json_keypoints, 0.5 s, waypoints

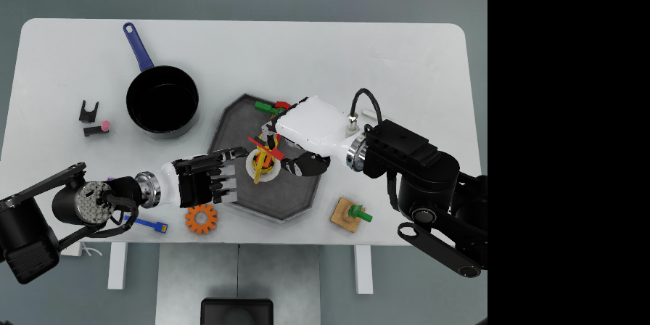R 361 -57 330, -30 55 -78, 79 60 12, 22, tips -54 116 196, -56 175 187, -64 128 153, -84 130 144, -104 131 134. L 366 -5 320, 56 -81 18, 20 -8 -98, 34, tips 39 124 192, 43 184 194, 56 131 159, 76 135 150, 96 137 141. Camera 181 -6 993, 24 0 -97, 2 -100 0
{"right": {"points": [397.6, -123.3, 422.9, 344.8, -69.3, 327.3, 377.9, -44.4, 332.2], "thumb": [-53.9, 115.8, 196.2], "index": [-55.7, 175.0, 187.3], "middle": [-63.6, 128.3, 152.7], "ring": [-84.0, 130.5, 144.2], "little": [-103.6, 130.9, 133.8]}, "left": {"points": [298.6, 91.8, 298.1, 371.6, -7.1, 293.1, 360.7, -2.9, 346.2], "thumb": [38.5, 123.8, 192.4], "index": [43.5, 184.3, 194.3], "middle": [55.7, 130.6, 159.1], "ring": [75.7, 134.5, 150.2], "little": [95.6, 137.5, 140.9]}}

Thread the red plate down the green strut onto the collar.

{"right": {"points": [397.6, -124.1, 423.5, 353.6, -63.1, 329.4, 369.5, -51.3, 331.8]}, "left": {"points": [303.9, 85.5, 300.9, 377.1, -14.1, 294.2, 364.5, -8.8, 353.4], "thumb": [38.5, 124.2, 192.3], "index": [43.5, 184.0, 194.3]}}
